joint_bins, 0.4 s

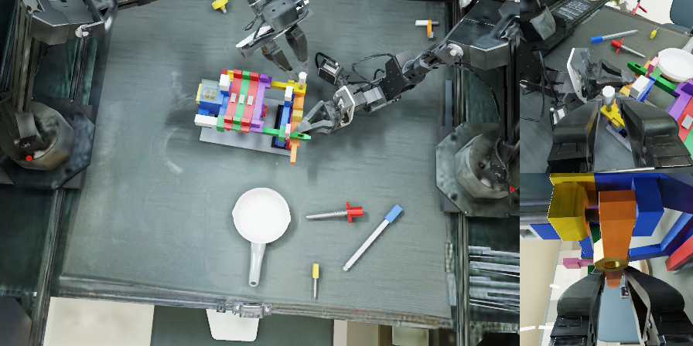R joints -37 31 49 116 85 -81, 44 -72 89, -47 88 -1, 0 -1 -100, 18. L joints 34 31 -14 -63 75 105, 131 -61 174, -67 -56 -49, -63 78 -3, 14. Camera -272 -11 1031, 23 1 -97, 7 -100 0

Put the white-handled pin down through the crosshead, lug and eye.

128 128 128 128 128 128 0 128 130 130 127 126 132 0
